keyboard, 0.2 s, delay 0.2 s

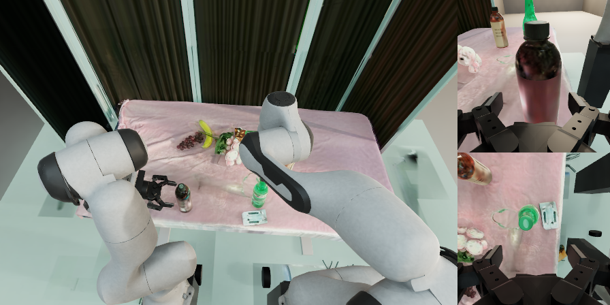R 138 772 471, 0 100 0, -3 0 -100, 85. L -206 993 472, 94 34 0, -1 2 -100, 85. Camera 1098, 2 82 57, 100 -2 0

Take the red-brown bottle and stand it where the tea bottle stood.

L> d1 f1
